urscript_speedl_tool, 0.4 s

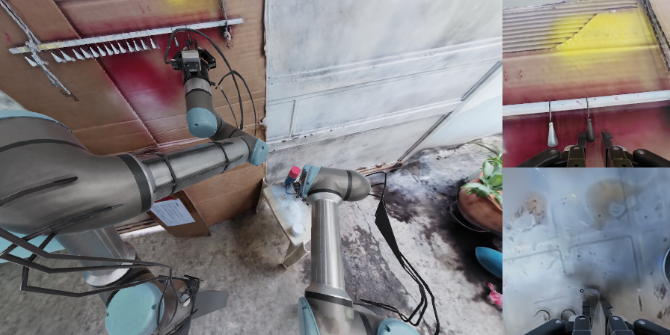R 290 1208 590, -4 100 -6, -21 5 98, 14. L -204 226 649, -18 -27 95, 97 12 22, 20. Camera 1214, -5 81 58, 100 6 0

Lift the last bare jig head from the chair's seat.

speedl(in_tool([0.000, 0.000, 0.001, 0.00, 0.00, 0.00]), a=5) # right
rq_move(212) # right
speedl(in_tool([0.001, 0.000, -0.110, 0.00, 0.00, 0.00]), a=5) # left
rq_move(198) # left
